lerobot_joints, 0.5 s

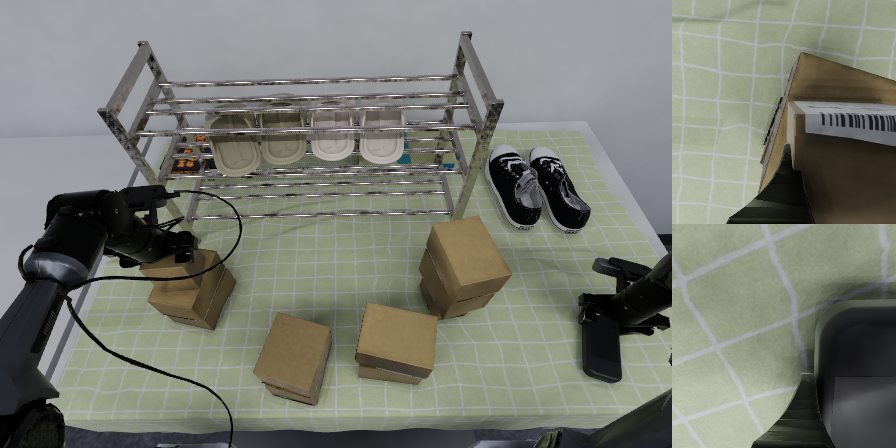R joints -41 109 -61 3 45 -22, 257 -512 13, 0 1 -100, -35 -94 -1, 62. L joints 4 83 -71 -1 65 0, 324 327 190, 27 2 -96, 8 -100 1, 66. Camera -5 7 749, 58 3 -82, 0 -100 -3
{"right_j1.pos": -40.9, "right_j2.pos": 109.3, "right_j3.pos": -60.6, "right_j4.pos": 2.8, "right_j5.pos": 44.9, "right_j6.pos": -21.7, "right_grip.pos": 62, "left_j1.pos": 3.7, "left_j2.pos": 83.3, "left_j3.pos": -70.6, "left_j4.pos": -0.7, "left_j5.pos": 64.5, "left_j6.pos": 0.2, "left_grip.pos": 66}

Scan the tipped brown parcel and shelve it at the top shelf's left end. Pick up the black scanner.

{"right_j1.pos": -41.4, "right_j2.pos": 105.1, "right_j3.pos": -59.9, "right_j4.pos": 4.0, "right_j5.pos": 46.1, "right_j6.pos": -23.0, "right_grip.pos": 21, "left_j1.pos": 3.5, "left_j2.pos": 79.6, "left_j3.pos": -69.7, "left_j4.pos": -0.7, "left_j5.pos": 62.9, "left_j6.pos": 0.2, "left_grip.pos": 47}
